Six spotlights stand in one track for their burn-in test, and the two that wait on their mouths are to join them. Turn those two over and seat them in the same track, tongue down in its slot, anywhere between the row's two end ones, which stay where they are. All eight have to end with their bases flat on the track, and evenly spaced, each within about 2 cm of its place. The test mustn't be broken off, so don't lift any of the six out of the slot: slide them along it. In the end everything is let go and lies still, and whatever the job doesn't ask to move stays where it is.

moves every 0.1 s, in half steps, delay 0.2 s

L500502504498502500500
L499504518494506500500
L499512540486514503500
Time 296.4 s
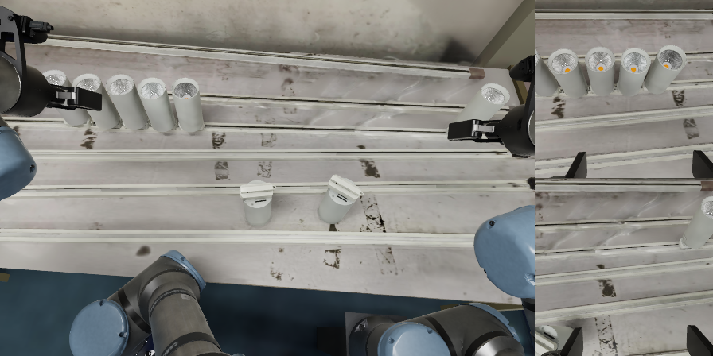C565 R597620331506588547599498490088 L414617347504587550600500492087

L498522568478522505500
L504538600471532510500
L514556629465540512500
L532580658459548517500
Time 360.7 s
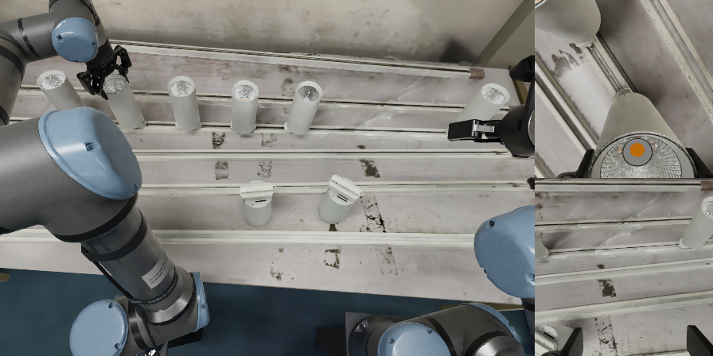C565 R597620331506588547599498490088 L395677406494600497557506582076

L502498500
hold
hold
L500500500500500500514
L500502500500500500512
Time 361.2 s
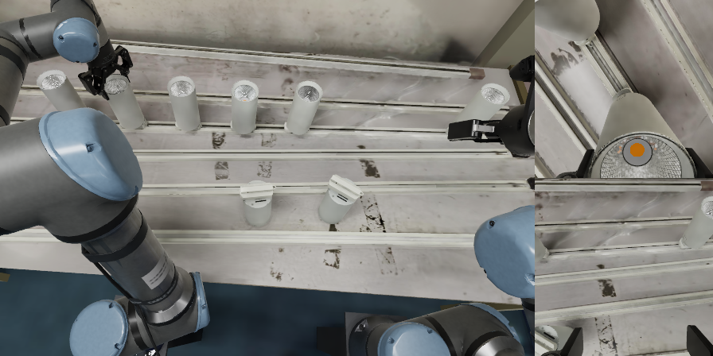C565 R597620331506588547599498490088 L396677406494600497557506582076

L500502500500500500512
L500504500500500500512
L502482500500500500511
L502460500
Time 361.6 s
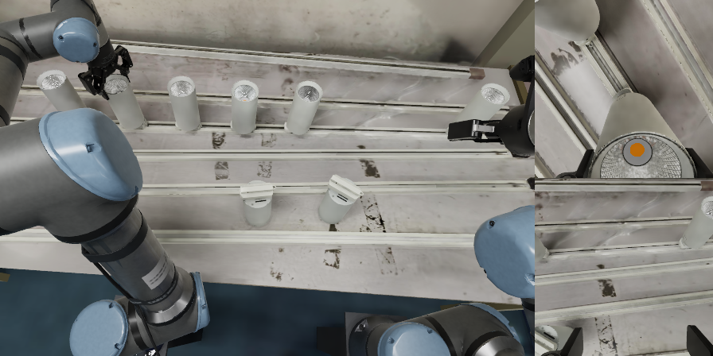C565 R597620331506588547599498490088 L396677406494600497557506582088

L506426502
L506396504
L508386503
L508384503
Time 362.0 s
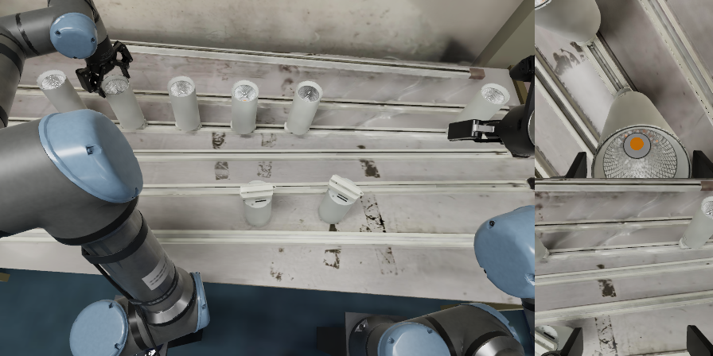C565 R597620331506588547599498490088 L396673406494600497557506582087

L506402502
L506420502
L504446500
L502468500
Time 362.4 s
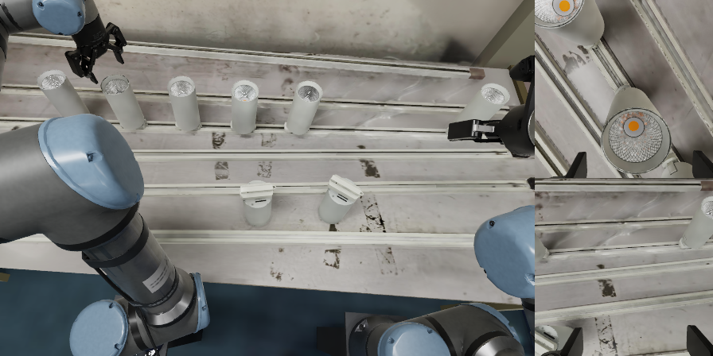C565 R597620331506588547599498490088 L397659406494600497557506582087

L500482500
L500490500
L500496500
hold
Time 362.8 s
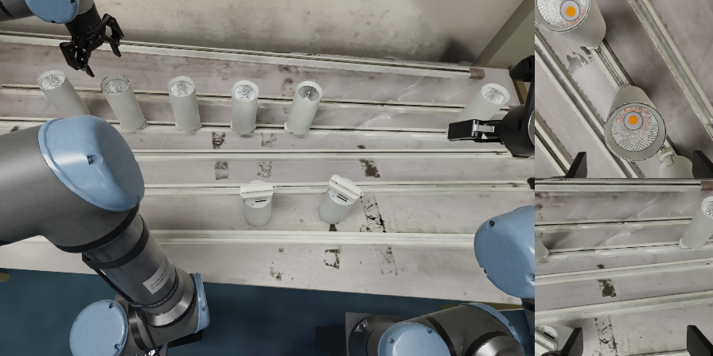C565 R597620331506588547599498490088 L397655406494600497557506582087

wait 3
R500500500503540522500
R500500500507582544500
R500500500508620564500
R500500500511646577500
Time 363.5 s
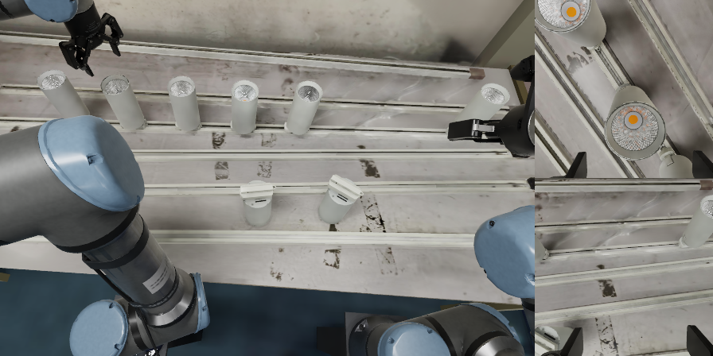C565 R597620331506588547598502482088 L397655406494600497557506582087

R500500500512660585500
R500500500512666587500
R500500500512672591500
R500500500512678593500
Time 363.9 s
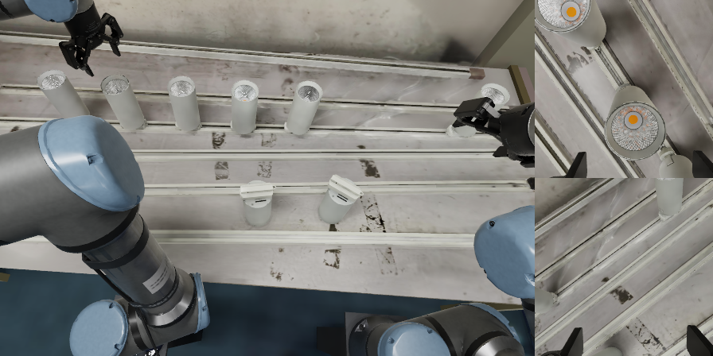C565 R597620331506588547568531433088 L397655406494600497557506582087

R498500500512684597500
R498500500514688599500
R498500500515694603500
R498500500515700605500
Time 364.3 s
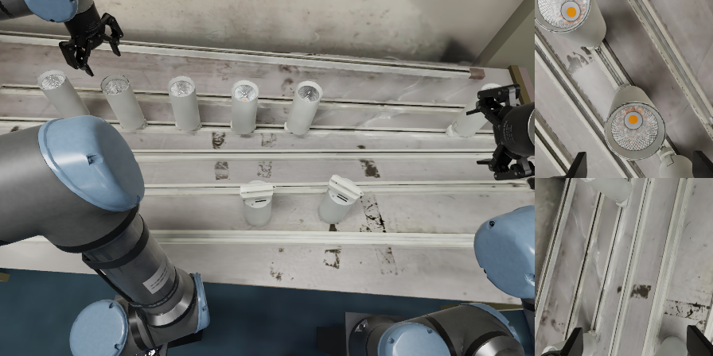C565 R598620331506588547513546412088 L397655406494600497557506582087

R500500500514690599500
R500500500512678593500
R500500500511642575500
R500500500508608558500
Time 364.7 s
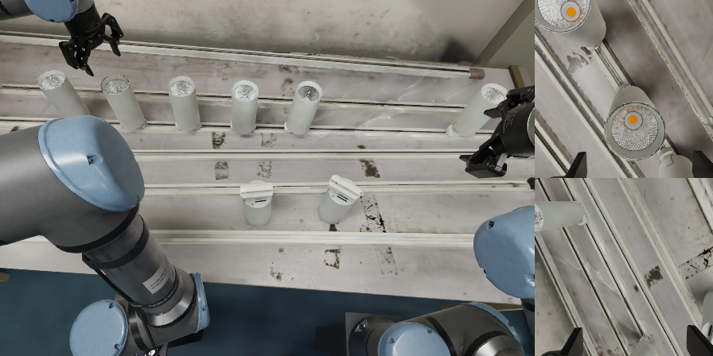C565 R597620331506588547439540432088 L397655406494600497557506582087

R500500502504572538500
R500500502503540522500
R500500502501520510500
R500498500500510504500
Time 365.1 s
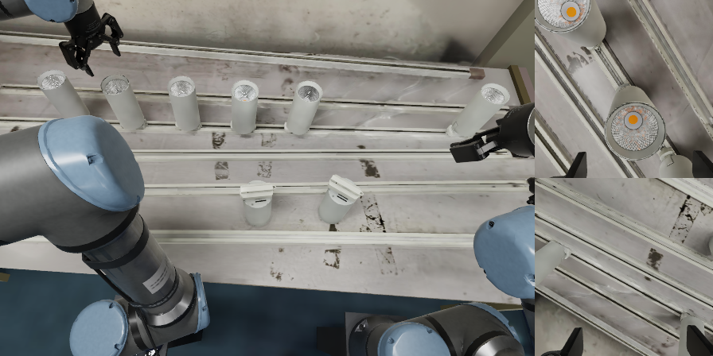C565 R597620331506588547409524466088 L397655406494600497557506582087

hold
hold
hold
hold
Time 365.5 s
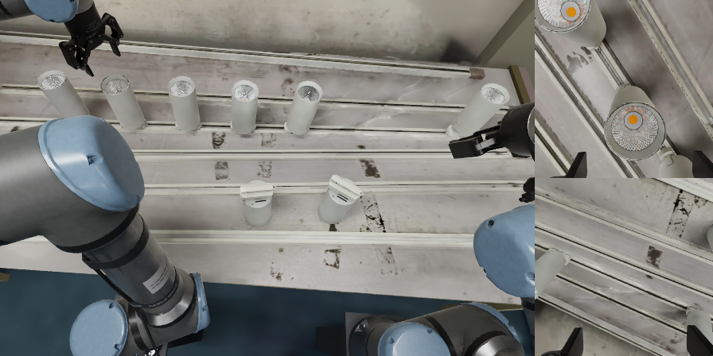C565 R597620331507588546407523470088 L397655406494600497557506582087

hold
hold
R494508500498496498500
R480524501490488493500
R458550503477478483500
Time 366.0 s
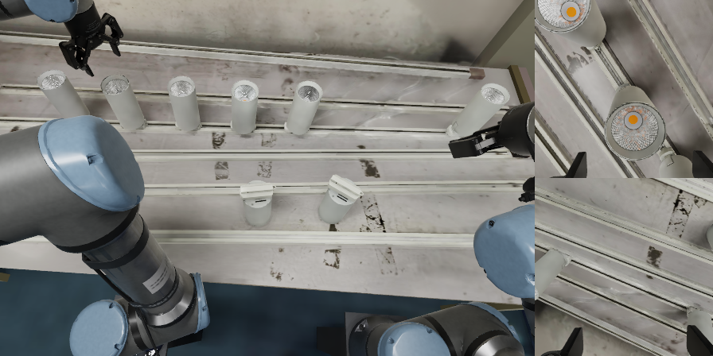C565 R597620331507588546407523470088 L397655406494600497557506582087

R432578500464466472500
R410600496451452457500
R391610487442438444500
R380612478437426428500
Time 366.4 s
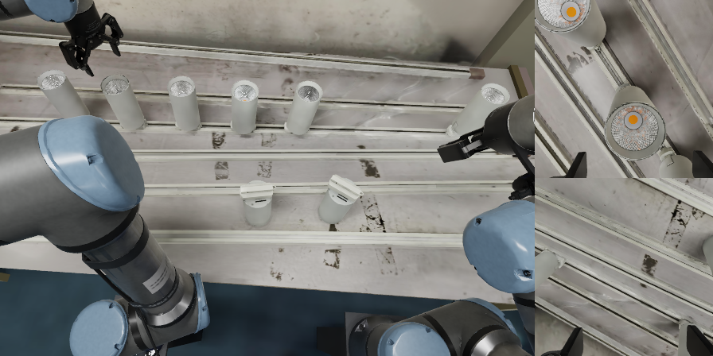C565 R592626331510592538413526458088 L397655406494600497557506582087

R376600472438416416500
R378584468442408408500
R382562470450404401500
R386538473458402401500
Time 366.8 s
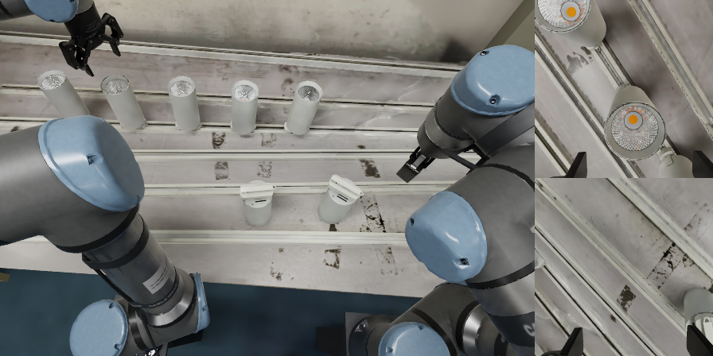C565 R577640328529594519440533427088 L397655406494600497557506582087

R392518479466404404500
R401502484474412413500
R415492487481426429500
R433490492489444447500
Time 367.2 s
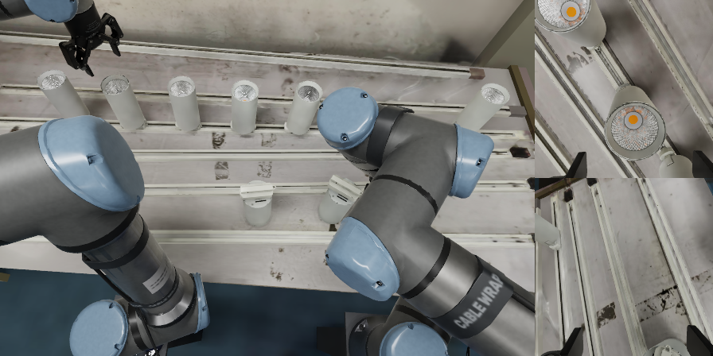C565 R565645325554582519483533407088 L397655406494600497557506582087

R456490495494464466500
R474494498497480480500
R486496499499490490500
R494498500500496496500
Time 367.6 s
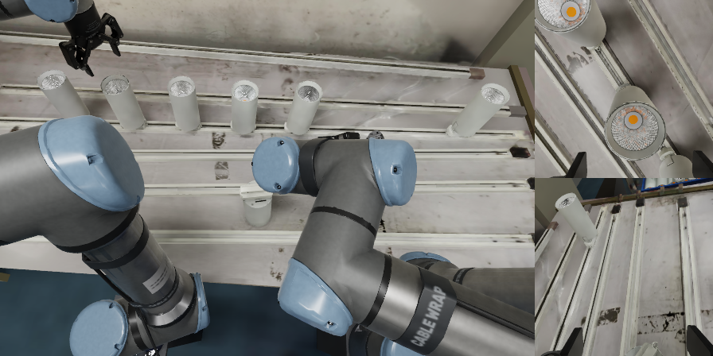C565 R557644324567568531515528405088 L397655406494600497557506582087

hold
hold
hold
hold
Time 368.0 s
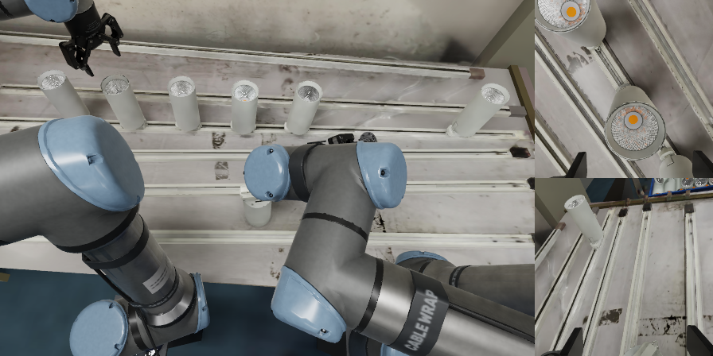C565 R555643324568566532519527406088 L397655406494600497557506582087

R492516497498496496500
R467556486495486484500
R440610470494470466500
R423664449493454446500
R421698431494438432500
R439708422499430422500
R465692424503426420500
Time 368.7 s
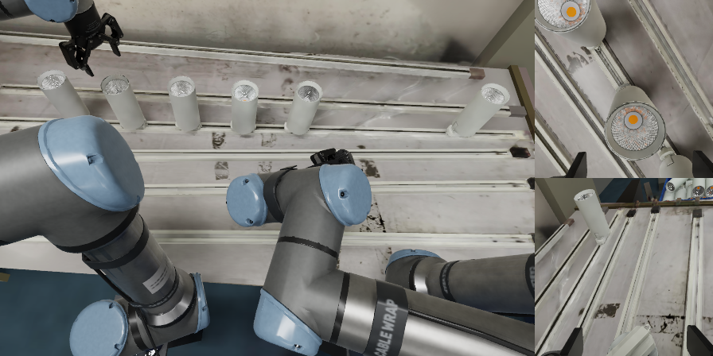C565 R549654321571559538531522408088 L397655406494600497557506582087

R492658438509432427500
R507614457510446443500
R510570475508464461500
R509538487505478478500
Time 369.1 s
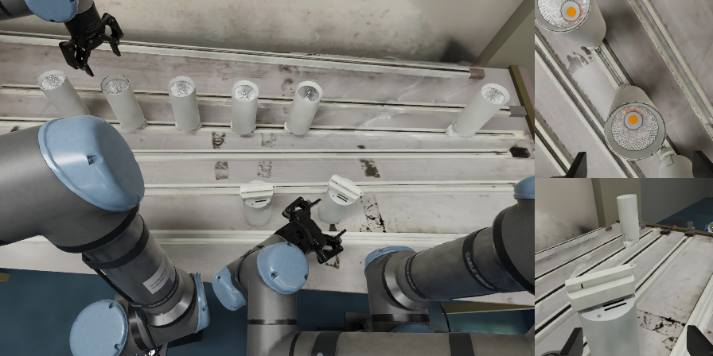C565 R543680311571533562564505423088 L397655406494600497557506582087

R506520494503488488500
R504510498502494494500
R502504500
hold
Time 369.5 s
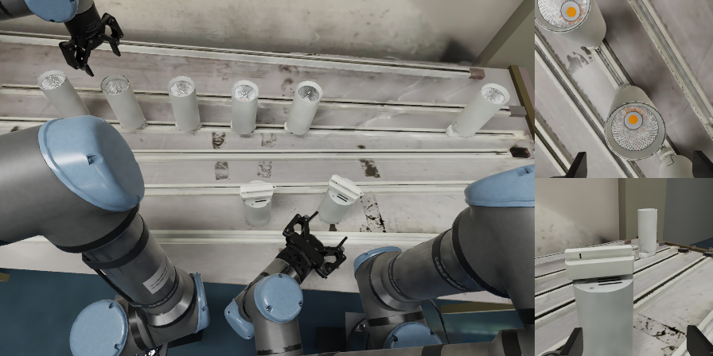C565 R544684310568525569571500430088 L397655406494600497557506582087

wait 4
R503508512504500500500
R509526542512494493500
R519552583523488486500
R536576618529480480500
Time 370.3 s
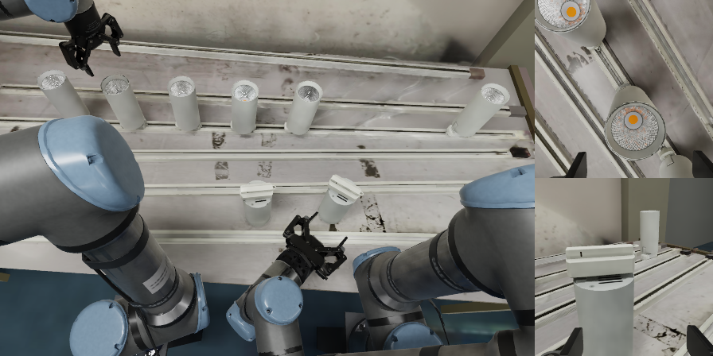C565 R544685311568523570572500430088 L397655406494600497557506582087

R553594637532474474500
R565596632528472474500
R561582606521474479500
R547556571513482485500
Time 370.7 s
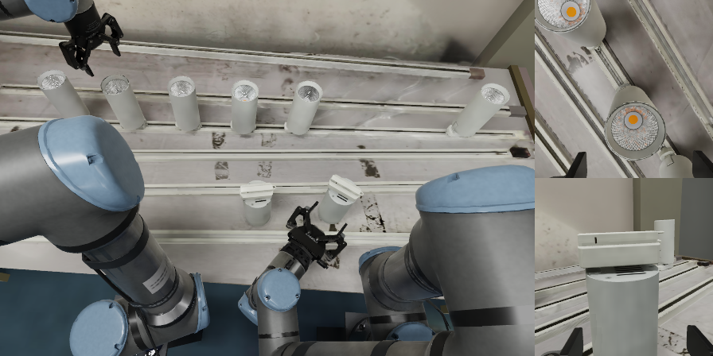C565 R548694325563508577578502437088 L397655406494600497557506582087

R531534542505488492500
R518518523502494494500
R509508511
R504504506
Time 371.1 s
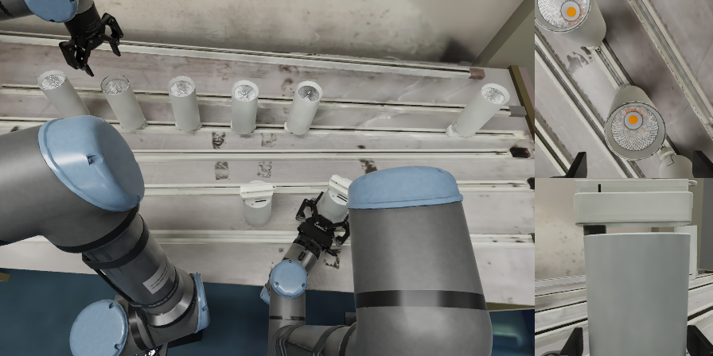C565 R554701333557501582582501443088 L397655406494600497557506582087

hold
hold
hold
hold
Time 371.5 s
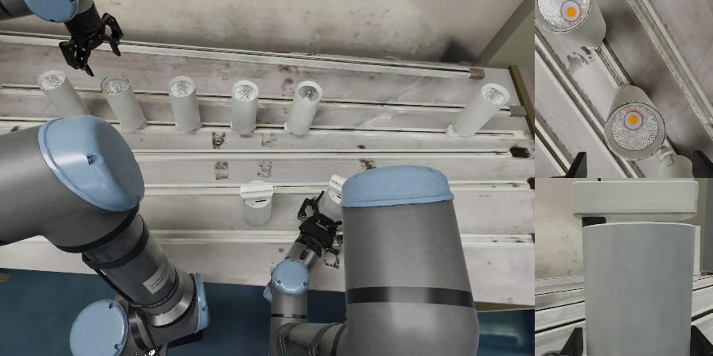C565 R554701334556500583583500444088 L397655406494600497557506582087

hold
R500500498500500502460
R500498498500500502460
R500498498500500502460
hold
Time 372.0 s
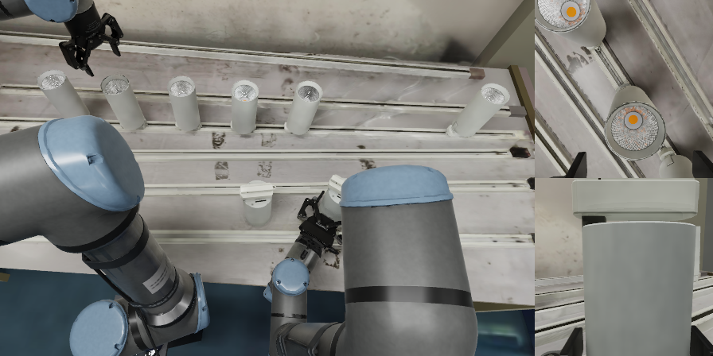C565 R554701334557500582582499443087 L397655406494600497557506582087

R498498500500500500460
R498496500500500500460
R500478500500500500460
R500458500
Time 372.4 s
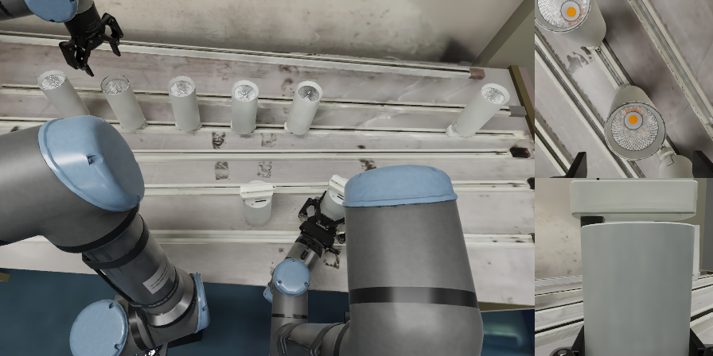C565 R554701334557501582582500443077 L397655406494600497557506582087

R501420512
R502390526
R502366538
R505350546
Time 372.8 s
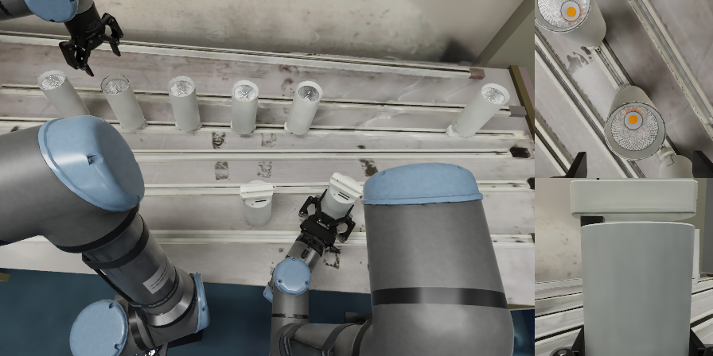C565 R554697334557501582582500443077 L397655406494600497557506582087

R504382538475500460490
R504416528449500421490
R503452516422500385490
R503476508405500362490
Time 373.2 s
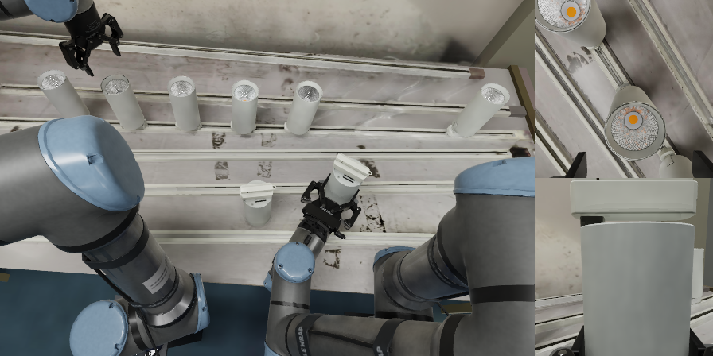C565 R554679339556500583582491444077 L397655406494600497557506582087

R502488504396500350490
R500494502392500343490
R500498502389500337490
R500500502385500331490
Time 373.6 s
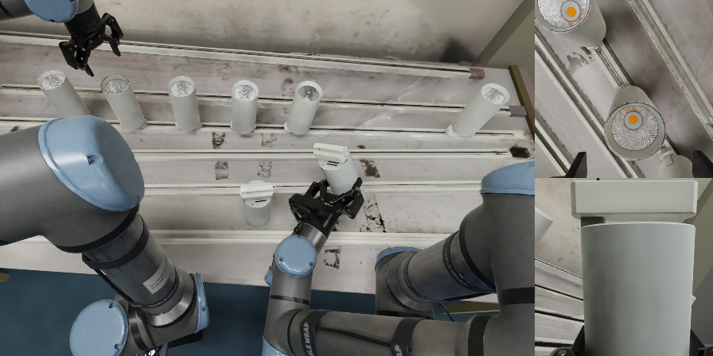C565 R555677340557500582566439455077 L397655406494600497557506582087

R500500502381500325490
R500500502378500321490
R500500502374500316490
R500500502372500312490
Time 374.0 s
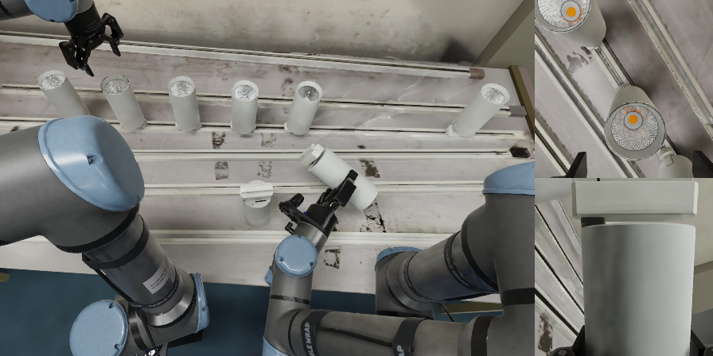C565 R555676340556500583510401493077 L397655406494600497557506582087

R500500502367500306490
R500500502363500300490
R500500502372500312490
R500500502378500321490
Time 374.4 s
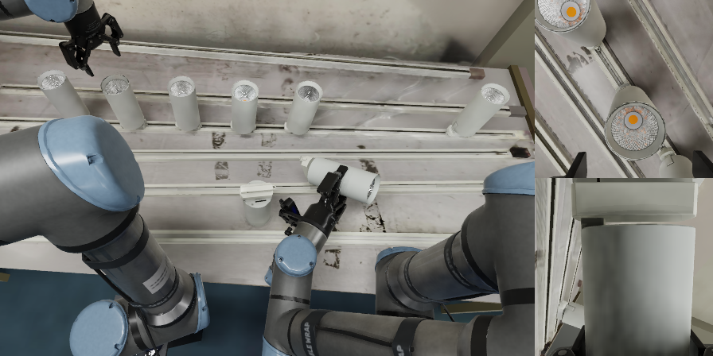C565 R555676340556500583454417531077 L397655406494600497557506582087

R500500502401500356490
R500500500425500389490
R500500500447500421490
R500500500469500454490
